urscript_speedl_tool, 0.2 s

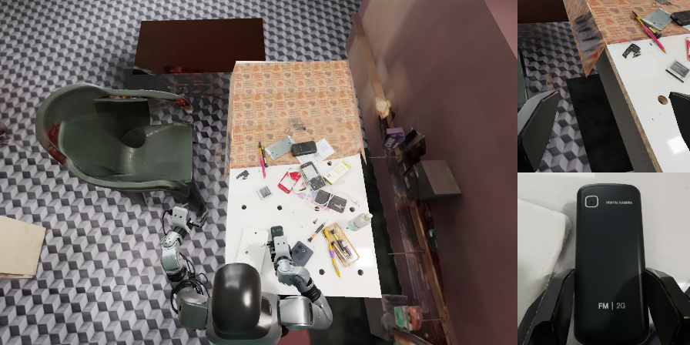R 91 1094 147, -6 75 66, 99 -1 10, 46. L -221 972 259, 36 40 84, 93 -16 -32, 82. Camera 1122, 1 92 39, 100 -1 0

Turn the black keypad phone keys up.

speedl(in_tool([0.016, -0.002, -0.013, -0.01, 0.17, -0.18]), a=5) # right
rq_move(254) # right
speedl(in_tool([-0.015, 0.052, 0.000, -0.19, -0.12, -0.10]), a=5) # left
rq_move(0) # left
